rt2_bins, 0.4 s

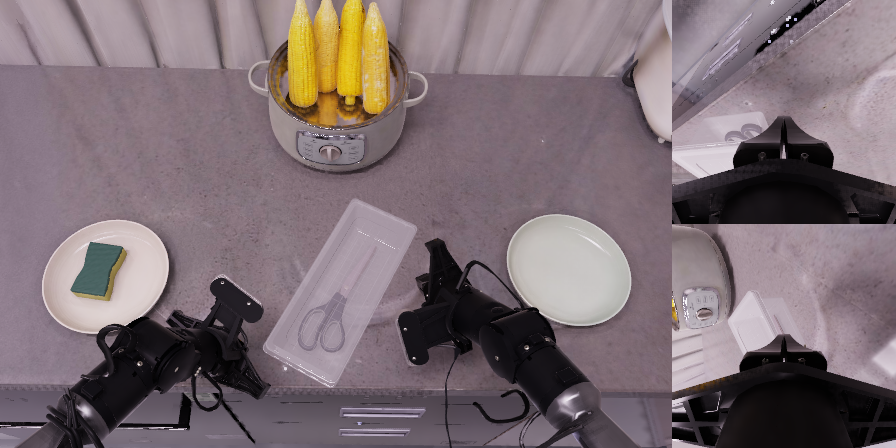R 342 -144 104, 63 29 -72, -65 -30 -70, 0. L 248 124 71, 29 -24 -93, 62 78 -1, 0. Camera 16 -8 856, 49 -1 -87, 0 -100 1

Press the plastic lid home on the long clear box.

0 127 129 129 128 129 129 255 107 95 129 128 128 128 255
